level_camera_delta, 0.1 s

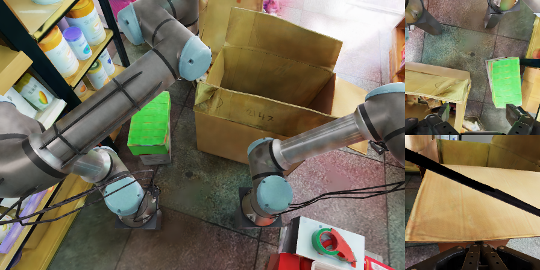R 760 959 488, -65 60 47, 50 -13 86, 0. L -34 607 559, 1 99 10, -99 0 13, 88. Camera 1421, 2 89 46, 100 -2 0

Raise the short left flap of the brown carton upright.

R506435499489494487500 L390489501520494500500
